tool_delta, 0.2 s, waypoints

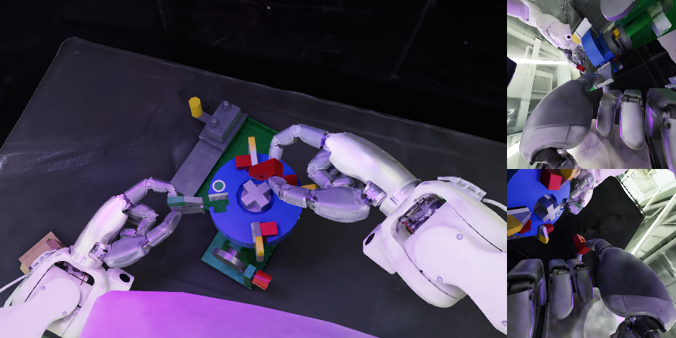R 26 489 208, -91 41 6, -11 -10 -99, 19, tips -42 -80 197, -40 -106 198, -21 -75 99, -2 -79 92, 15 -87 82. L -113 604 199, 99 -1 16, -16 3 99, 7, tips -40 89 191, -40 104 193, -20 75 102, 0 77 96, 19 83 84. Camera 796, 0 92 40, 100 0 0

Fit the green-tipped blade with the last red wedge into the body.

R494504512497505498481t500500500i500500500l500500500 L500500500500500500493t500500500i500500500m500500500r500500500
